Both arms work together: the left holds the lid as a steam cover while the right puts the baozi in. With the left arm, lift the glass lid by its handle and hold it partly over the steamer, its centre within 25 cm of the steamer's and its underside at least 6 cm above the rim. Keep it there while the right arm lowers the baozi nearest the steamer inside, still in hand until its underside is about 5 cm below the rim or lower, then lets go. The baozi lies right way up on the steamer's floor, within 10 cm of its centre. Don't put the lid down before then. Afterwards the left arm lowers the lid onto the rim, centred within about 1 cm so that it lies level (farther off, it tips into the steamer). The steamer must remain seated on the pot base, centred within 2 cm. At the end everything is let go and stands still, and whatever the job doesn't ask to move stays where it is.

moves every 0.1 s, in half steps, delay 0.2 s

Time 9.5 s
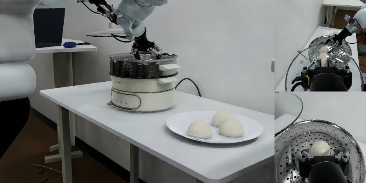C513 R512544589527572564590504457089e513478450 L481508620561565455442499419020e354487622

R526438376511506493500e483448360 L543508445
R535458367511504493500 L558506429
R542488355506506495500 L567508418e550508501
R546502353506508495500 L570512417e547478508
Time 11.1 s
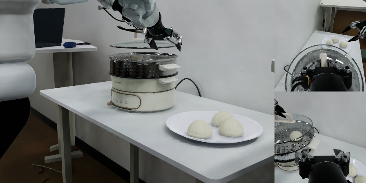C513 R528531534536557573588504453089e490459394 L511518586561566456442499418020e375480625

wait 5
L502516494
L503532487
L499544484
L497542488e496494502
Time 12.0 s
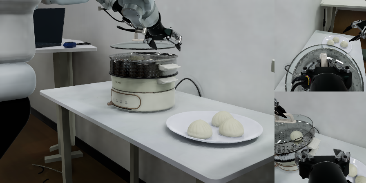C513 R527531534536557573588504453089e490459394 L512521586561566457443500418020e375480625

L499534494e496484505
L496530502
L499520504
L499516502
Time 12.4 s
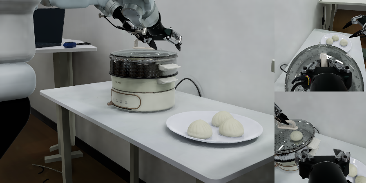C513 R527531534536557573588504453089e490459394 L512528585561566456442499419020e375480625

L499512502498500499540e498482506
L498508499498500499540e499474507
L496508505502498501535
L493512502502500504516
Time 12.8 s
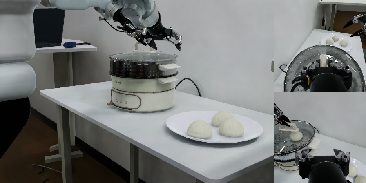C513 R527531534536557573588504453089e490459394 L512529585562564455442499418043e375479625

L493512499
L494512501
L493512499
L494512498
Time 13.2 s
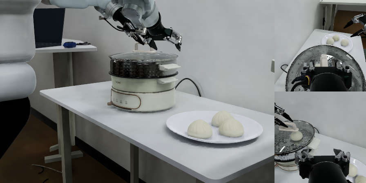C513 R527531534536557573588504453089e490459394 L512529585562565456442500418059e375477625

L496508499
L496508499
L496508499
L496508499
L496508499
L497506500
L498504499
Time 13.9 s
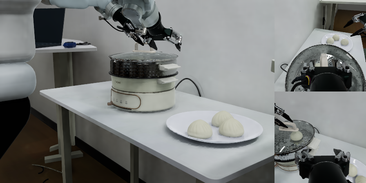C513 R527531534536557573588504453089e490459394 L512530585561566456442500418059e375477625

hold
hold
L489484507500498500530
L479466514500498500530
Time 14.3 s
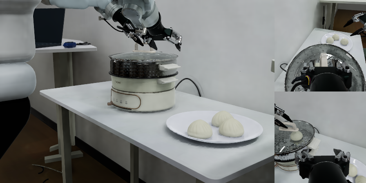C513 R527531534536557573588504453089e490459394 L512530585561566456442499418059e374476626

L469438527500500497522
L464424530500500497507
L468432528e463448512
L475444519e473450509
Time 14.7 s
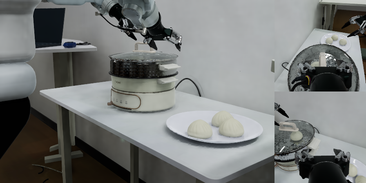C513 R527531534536557573588504453089e490459394 L505521589561566456443499418089e370472627

L486474512
L496490505
hold
hold
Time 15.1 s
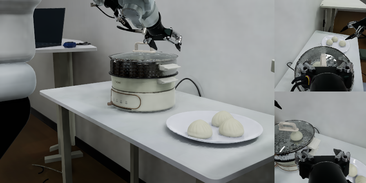C513 R527531534536557573588504453089e490459394 L502515591562566456443499418089e365467628

hold
hold
hold
hold
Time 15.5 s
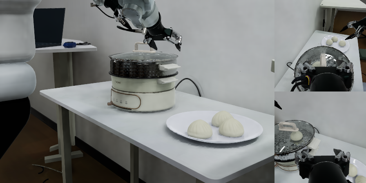C513 R527531534536557573588504453089e490459394 L502514591562565456443499418089e365467628

hold
hold
hold
hold
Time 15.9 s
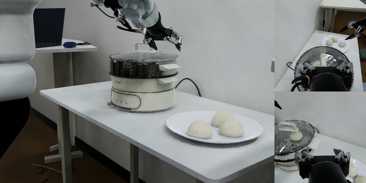C513 R527531534536557573588504453089e490459394 L502514591562565456443499418089e365466628

hold
hold
hold
hold
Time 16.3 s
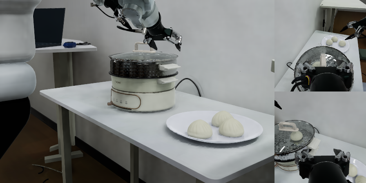C513 R527531534536557573588504453089e490459394 L502514591562565456443499418089e365466628

done
